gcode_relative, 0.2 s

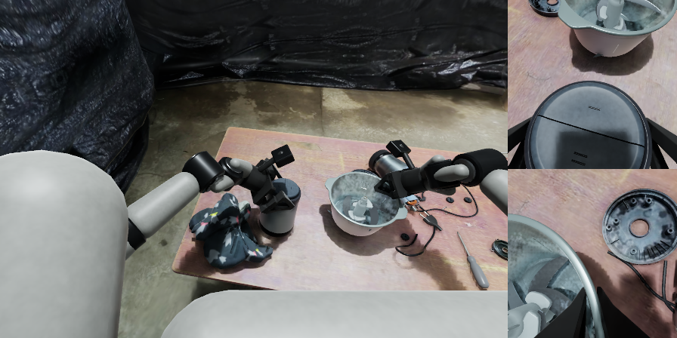R 514 -296 96, 45 37 -81, 38 -90 -20, 9. L 469 -23 129, 10 -77 -64, -98 -19 7, 87. Base. Camera 64 59 636, 70 0 -72, 0 -100 1

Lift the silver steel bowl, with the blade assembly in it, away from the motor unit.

T1 G91 G1 X0.4 Y0.5 Z9.6 A0.1 B-0.3 C0.1 S0.0
T2 G91 G1 X-1.1 Y0.3 Z4.4 A0.0 B0.1 C0.0 S46.2
